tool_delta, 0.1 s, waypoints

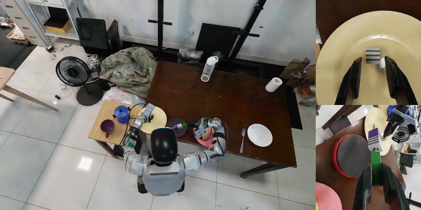R 194 1009 424, -83 53 16, -37 -74 56, 15. L -57 1125 549, 41 70 58, 82 -2 -57, 34. Camera 1163, 0 87 49, 100 0 0

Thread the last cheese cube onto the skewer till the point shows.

R499500498500500500485 L493499521501497501499
